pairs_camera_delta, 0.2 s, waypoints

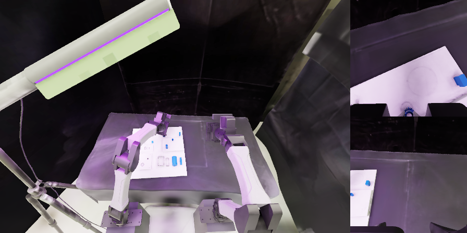R 224 117 786, -2 -11 99, 100 0 2, 74. L -83 128 1011, 20 12 97, 94 27 -23, 12. Camera 882, 1 -68 -74

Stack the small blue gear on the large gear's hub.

R: position x=+0 y=+1 z=+0 rotation rx=-0.1 ry=+0.0 rz=+0.0 | L: position x=-32 y=-42 z=-27 rotation rx=+3.5 ry=-2.0 rz=-4.3 grip=-5
